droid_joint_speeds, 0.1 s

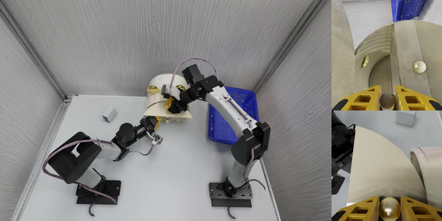R joints 30 107 104 -62 -38 -46, 320 -3 250, -3 71 -71, 100 -4 -8, 21. L joints -38 91 20 67 14 92, 292 40 172, 63 -78 -6, -2 6 -100, 14. Camera -103 18 930, 51 -1 -86, 2 -100 3

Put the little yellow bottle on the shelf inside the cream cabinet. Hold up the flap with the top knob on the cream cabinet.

[0.00, 0.00, 0.00, 0.00, 0.00, 0.00, 0.84, 0.23, 0.39, 0.35, 0.09, 0.30, -0.04, 0.92]
